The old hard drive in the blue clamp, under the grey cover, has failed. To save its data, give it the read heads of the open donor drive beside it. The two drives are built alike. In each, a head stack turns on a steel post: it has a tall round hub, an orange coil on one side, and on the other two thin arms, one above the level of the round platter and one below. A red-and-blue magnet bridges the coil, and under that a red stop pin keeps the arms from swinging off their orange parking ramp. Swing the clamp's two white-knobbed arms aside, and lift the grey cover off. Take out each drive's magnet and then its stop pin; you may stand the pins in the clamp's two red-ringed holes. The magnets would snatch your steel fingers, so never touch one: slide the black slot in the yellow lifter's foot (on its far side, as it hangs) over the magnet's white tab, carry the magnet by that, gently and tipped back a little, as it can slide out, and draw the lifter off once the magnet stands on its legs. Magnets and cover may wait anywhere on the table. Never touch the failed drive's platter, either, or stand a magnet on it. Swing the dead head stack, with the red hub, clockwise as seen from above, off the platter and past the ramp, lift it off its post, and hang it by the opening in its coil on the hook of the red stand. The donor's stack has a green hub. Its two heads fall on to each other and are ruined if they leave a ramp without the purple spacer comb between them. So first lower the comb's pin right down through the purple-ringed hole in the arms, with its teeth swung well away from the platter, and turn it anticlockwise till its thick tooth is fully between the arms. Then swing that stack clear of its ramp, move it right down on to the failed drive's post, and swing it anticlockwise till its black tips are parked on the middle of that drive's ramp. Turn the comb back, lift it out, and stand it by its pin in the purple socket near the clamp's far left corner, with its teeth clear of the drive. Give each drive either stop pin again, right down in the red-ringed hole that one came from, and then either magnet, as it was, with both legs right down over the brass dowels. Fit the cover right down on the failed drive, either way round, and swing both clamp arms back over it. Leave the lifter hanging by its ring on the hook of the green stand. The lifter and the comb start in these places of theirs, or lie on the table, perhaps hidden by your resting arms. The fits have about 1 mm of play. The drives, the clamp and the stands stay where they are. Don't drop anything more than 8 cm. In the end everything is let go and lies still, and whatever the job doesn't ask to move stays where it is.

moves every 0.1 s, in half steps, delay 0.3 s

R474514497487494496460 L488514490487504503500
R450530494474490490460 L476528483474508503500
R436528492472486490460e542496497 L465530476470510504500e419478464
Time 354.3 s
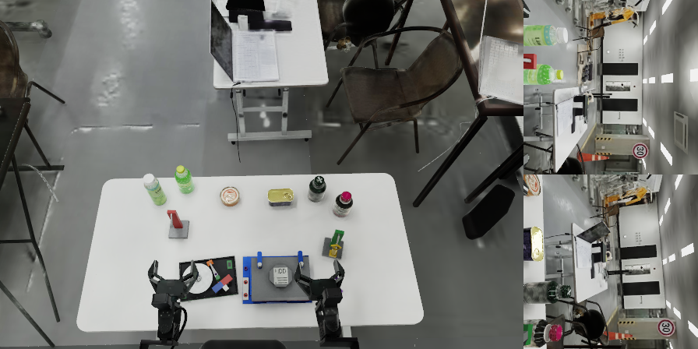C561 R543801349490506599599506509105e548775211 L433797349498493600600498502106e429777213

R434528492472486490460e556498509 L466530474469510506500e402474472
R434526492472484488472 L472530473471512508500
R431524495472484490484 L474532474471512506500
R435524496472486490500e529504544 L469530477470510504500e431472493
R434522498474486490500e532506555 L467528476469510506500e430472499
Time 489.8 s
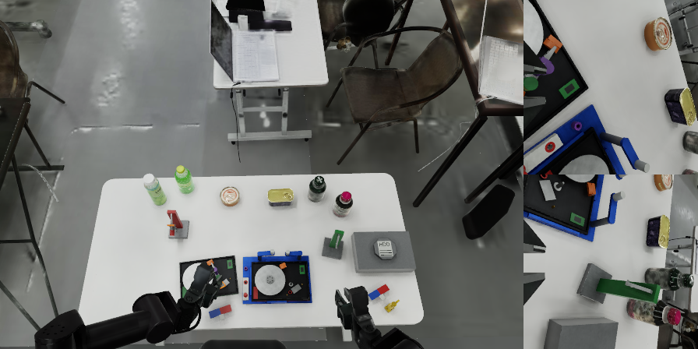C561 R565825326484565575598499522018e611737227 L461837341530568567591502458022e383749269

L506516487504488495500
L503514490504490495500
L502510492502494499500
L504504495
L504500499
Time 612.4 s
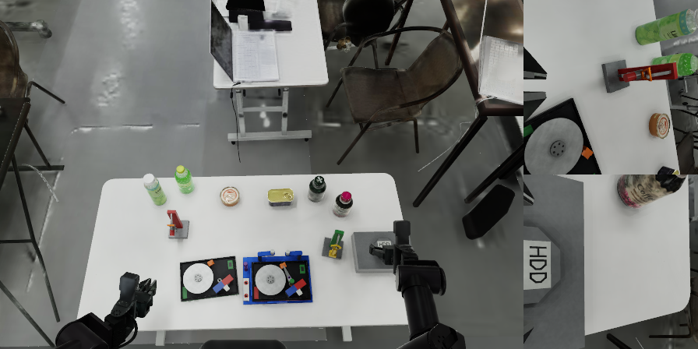C561 R611842371499582557600500501094e589748271 L411823333518566573597500476012e362729240

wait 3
R500506500
R500512500
R498514501
R497512503
R497514503
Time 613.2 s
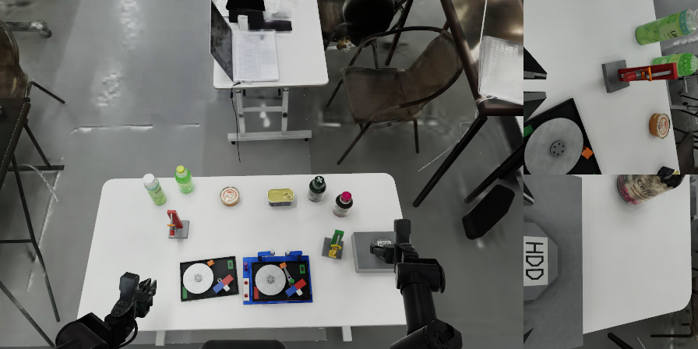C561 R611842372499582557600500501094e587748274 L411823333518566573597500476012e362729240

R498514501
R498508501500498500460
R499502502502498501460
R499498502502500501460
R499500502500500500460
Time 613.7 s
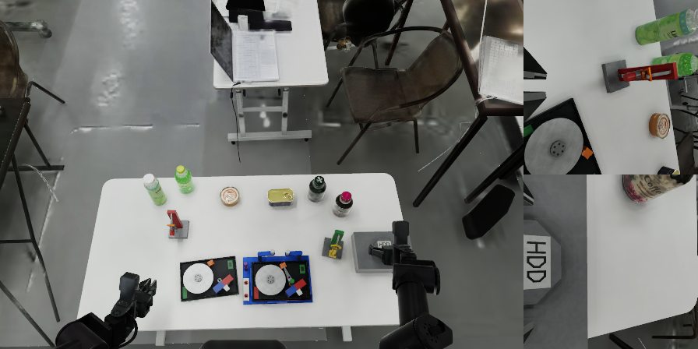C561 R611846372499582557600500502090e583748278 L411823333518566573597500476012e362729240

R499500502500500500460
R499498502500500500460
hold
hold
hold
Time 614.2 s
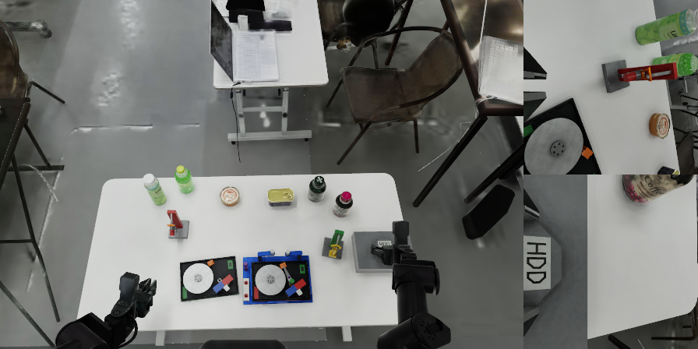C561 R611846372499582557600500502076e582748278 L411823333518566573597500476012e362729240

hold
R499498496
R501498490
R501494490
R502488494
R499474502
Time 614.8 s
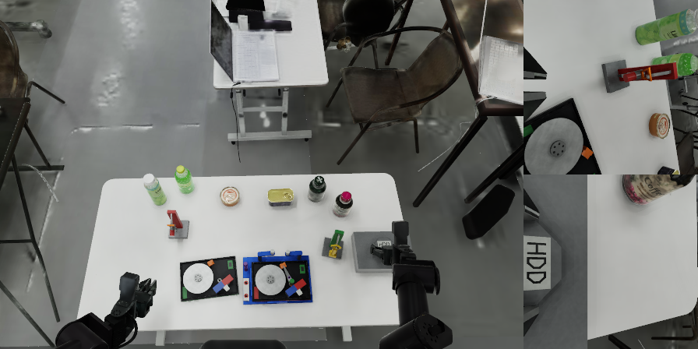C561 R611846371499582557600500502076e583748277 L411823333518566573597500476012e362729240

R499462502
R489428487
R480402469
R478394454
R477400448
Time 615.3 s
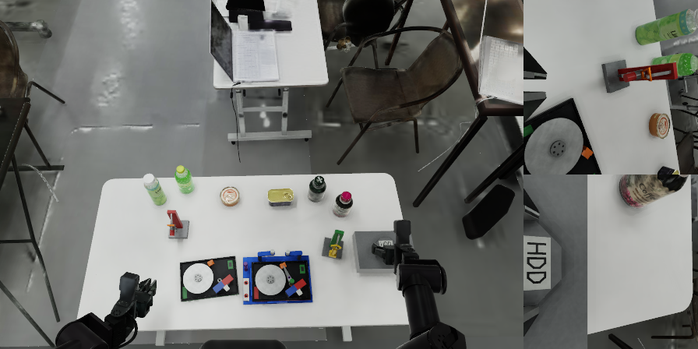C561 R610839370499583556600500501076e591747270 L411823333518566573597500476012e362729240

R476406445
R476406445
R463418448
R453430451e528462452
R441458460502496501490e514484465
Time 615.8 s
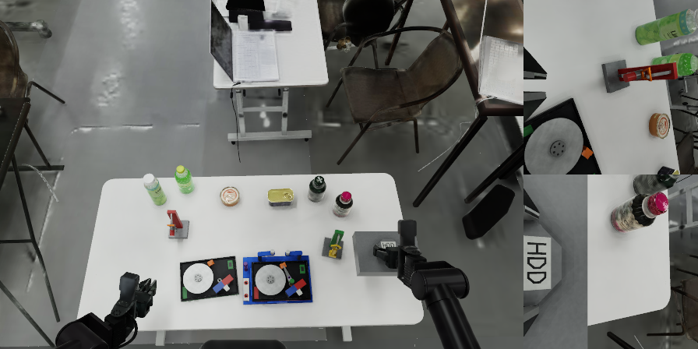C561 R604814359499582557600501501076e608737251 L411823333518566573597500476012e362729240

R434478469
R439492472
R436494478
R433496481
R422498480
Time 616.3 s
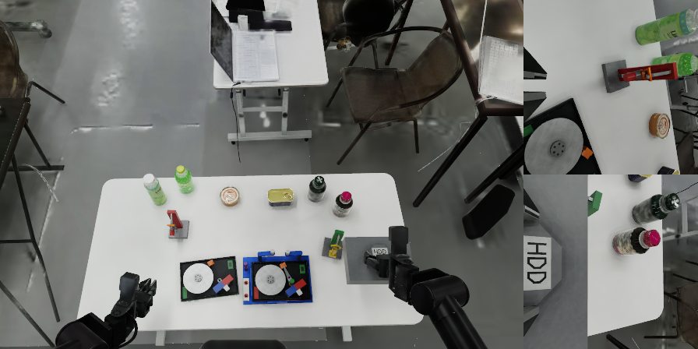C561 R591802349498582557600501502076e614730242 L411823333518566573597500476012e362729240

R449498488
R449500488
R440500485
R419500479
R447498487
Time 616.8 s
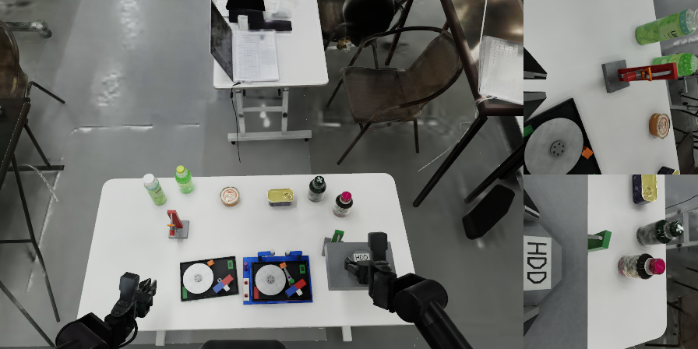C561 R577801345499582558600500502076e612734241 L411823333518566573597500476012e362729240

R449496490
R439496487
R418498481
R447498487
R448502494
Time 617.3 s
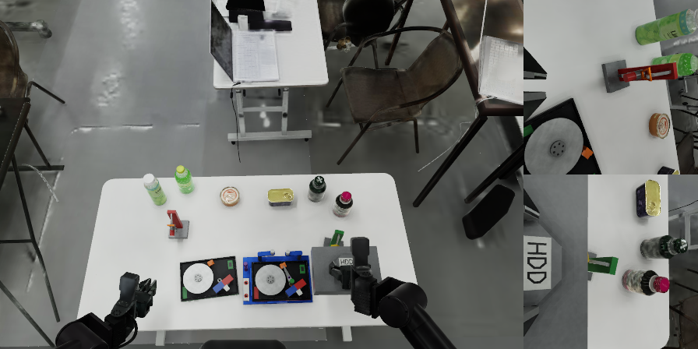C561 R564801341499582557600499502076e609739242 L411823333518566573597500476012e362729240

R439506495
R421508492
R427516500
R427524508
R433528510501498502490
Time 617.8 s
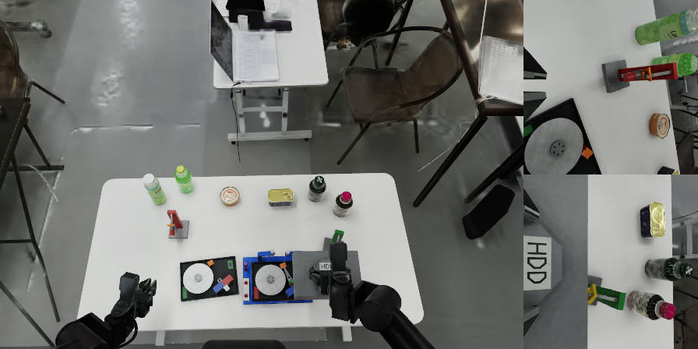C561 R549803338499582557600500502076e603748244 L411823333518566573597500476012e362729240

R435532515
R438536520
R434538521
R459520513
R459520513
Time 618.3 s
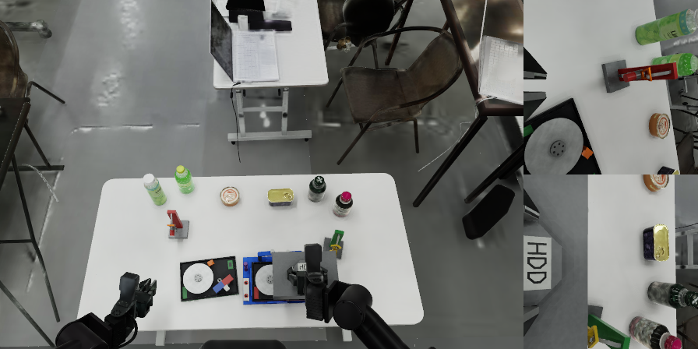C561 R533810340498581558600501503076e592758249 L411823333518566573597500476012e362729240

R453528520
R439534516e444528515
R457522513e457520511
R477526506
R495530505
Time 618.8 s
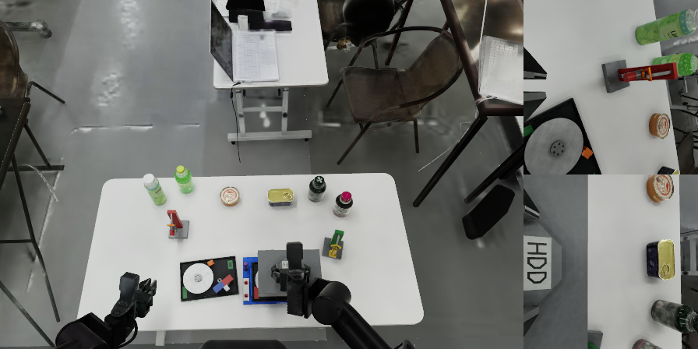C561 R522818344498581558600501503076e582764253 L411823333518566573597500476012e362729240

R498530499
R497518497
R497514497
R498514501
R498516499
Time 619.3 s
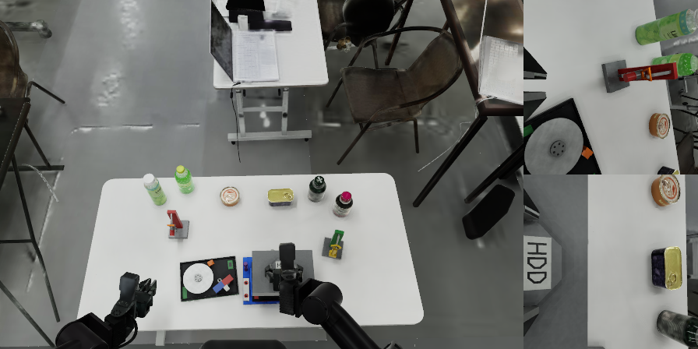C561 R518824346497581558600501503076e577767254 L411823333518566573597500476012e362729240

R496516499
R496514499
R496514499
R498510499
R496506499
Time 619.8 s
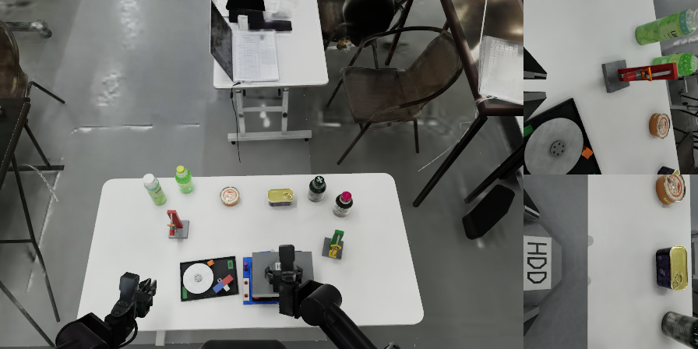C561 R518828346497581558600501503076e576767254 L411823333518566573597500476012e362729240

hold
hold
hold
hold
R499504498502498501490
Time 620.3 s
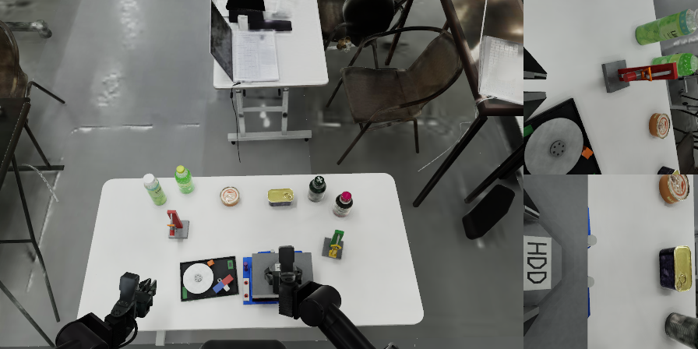C561 R518830346497581558600501503076e576768253 L411823333518566573597500476012e362729240

R499510496
R502516494
R503516497
R503512497502500501490
R501512498
R501514496
R502516499
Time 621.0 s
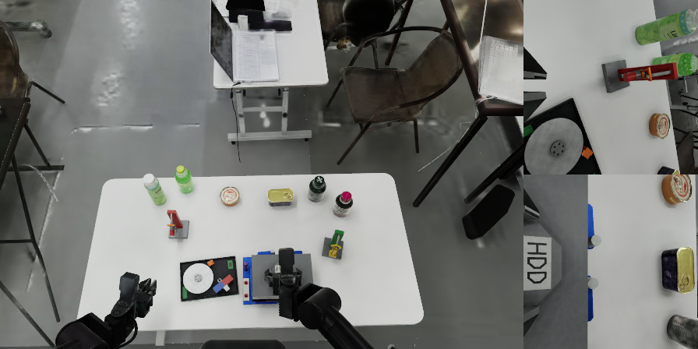C561 R518832345497581559600501504076e576768253 L411823333518566573597500476012e362729240

R500516500
R501512498
R499510498
R498512499
R500516500
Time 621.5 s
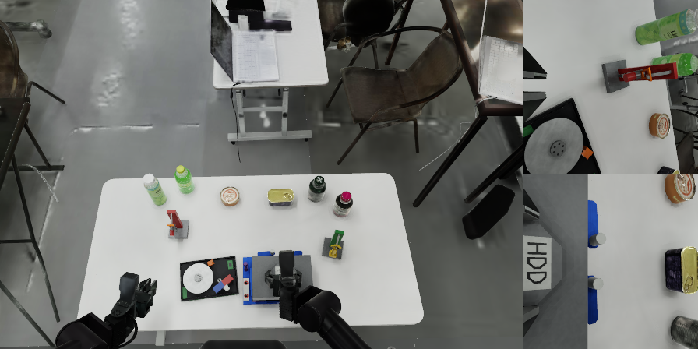C561 R518836345496580559600502504076e575768252 L411823333518566573597500476012e362729240

R500516500
R500512500
R498510499
R500512500
R498508501
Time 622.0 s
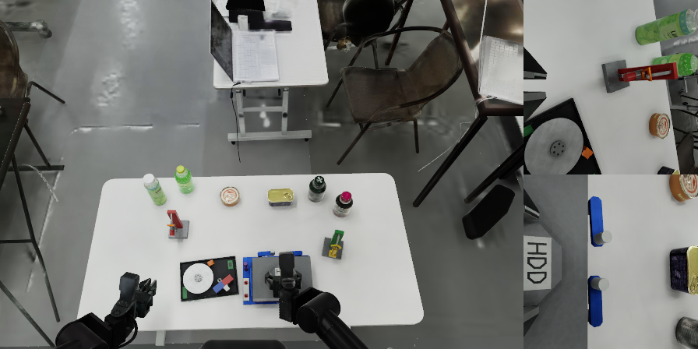C561 R518839345496580559600502504076e574769252 L411823333518566573597500476012e362729240

R495504503
R495500505
R496498507
R498502508499500498490
R496506505495500496490
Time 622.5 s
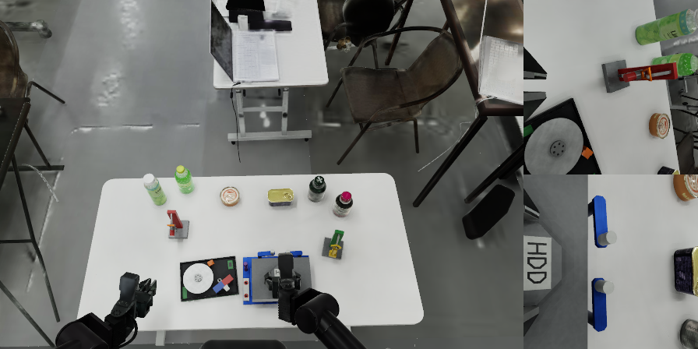C561 R517841345496581559600502504076e573769252 L411823333518566573597500476012e362729240

R497504503
R499500502
hold
hold
hold
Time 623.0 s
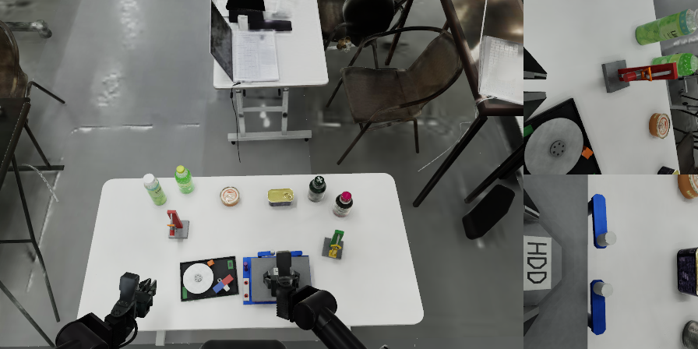C561 R517842346498582558600500504076e571769254 L411823333518566573597500476012e362729240

hold
R500500500498498499518
R500500500500498500518
R499500502500500500515
R502502499501500498505
R501504496
R501504498
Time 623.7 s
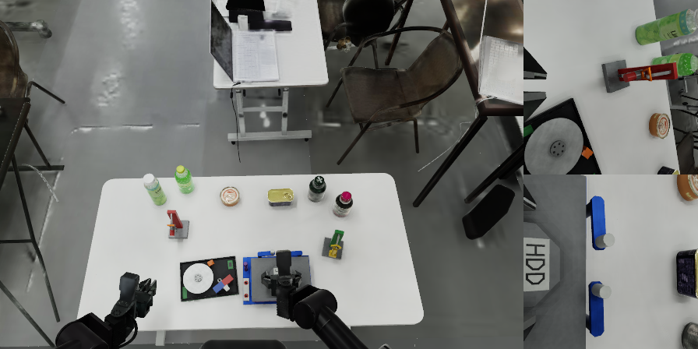C561 R517842346497582557600500504090e572769254 L411823333518566573597500476012e362729240

hold
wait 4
R500478500
R500454500
R506458516502516501460
R511476528504530501460
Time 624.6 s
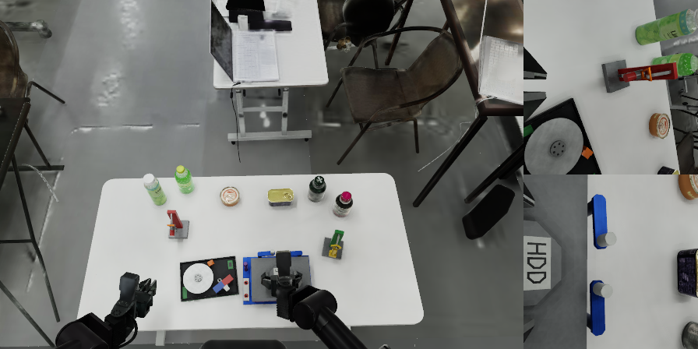C561 R517842346498582557600499504092e571769254 L411823333518566573597500476012e362729240

R506488529504536501460
R509490527502536501474
R508490531502536501485
R512488532504536501494
R509486534504536501500
